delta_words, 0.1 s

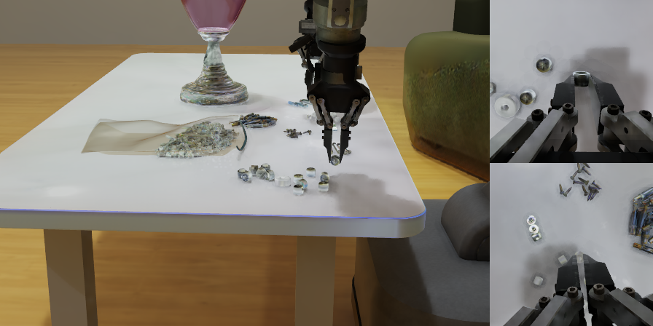R 134 311 1458, -11 91 -40, -97 -2 23, 8. L 140 330 1097, 1 98 18, 100 1 -10, 14. Camera 365, 0 30 96, 100 0 0

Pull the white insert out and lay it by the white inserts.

R right 2 down 26 away 15 tipaway 2 tipright 2 close 8 L right 1 down 16 near 4 tipaway 0 close 14
